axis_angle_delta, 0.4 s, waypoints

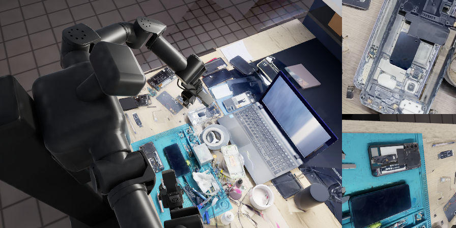R 147 -203 137, 12 65 -75, 98 -18 0, 33. L 437 171 35, 0 1 -100, -94 -35 0, 30. Camera 33 -476 1231, 21 46 -87, 91 -41 0

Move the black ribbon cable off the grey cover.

right position: 0.0 0.0 0.0; gripper: 3.4
left position: -15.8 -1.8 0.8; rotation: -0.04 0.00 -1.00 12.5; gripper: 2.0
